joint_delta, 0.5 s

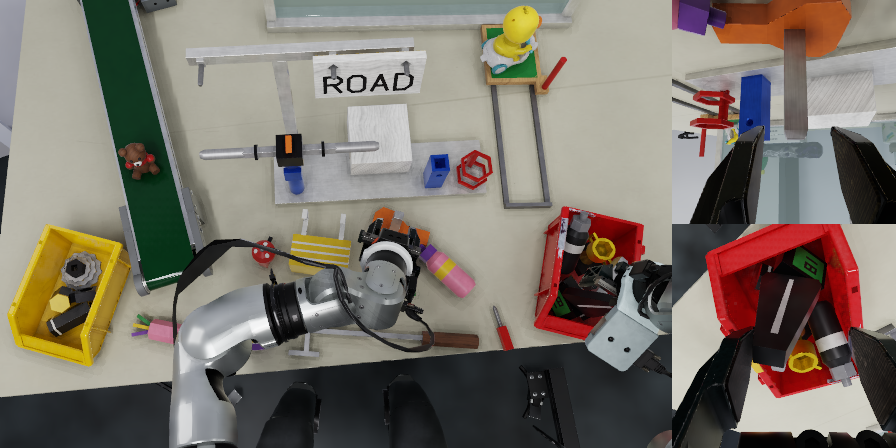R joints -63 -95 58 39 -3 -82 71, 243 -329 125, 10 3 -99, 56 82 8, 57. L joints -83 20 -67 4 67 -26 -69, 346 -71 92, 68 -21 -70, 30 95 1, 36. Camera 138 14 821, 28 0 -96, -2 -100 0

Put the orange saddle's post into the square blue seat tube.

R500500500500500500500501 L498467481596533494573501
